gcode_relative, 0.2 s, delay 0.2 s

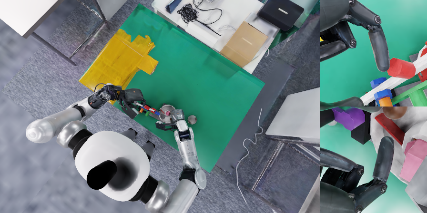R 389 -105 63, -2 -7 -100, 78 62 -6, 25, tips 74 130 60, 54 128 142, 33 96 74, 11 104 76, -12 113 68. L 317 99 212, -23 -46 -86, -75 65 -14, 31, tips 48 -126 90, 4 -136 149, -10 -96 73, -31 -98 75, -50 -97 68. Camera 291 -68 1117, 11 7 -99, 59 -80 1

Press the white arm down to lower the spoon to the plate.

T1 G91 G1 X0.7 Y-3.1 Z10.4 A1.5 B0.4 C-1.1 S30.7
T2 G91 G1 X0.0 Y0.0 Z0.0 A0.0 B0.0 C0.0 S30.1
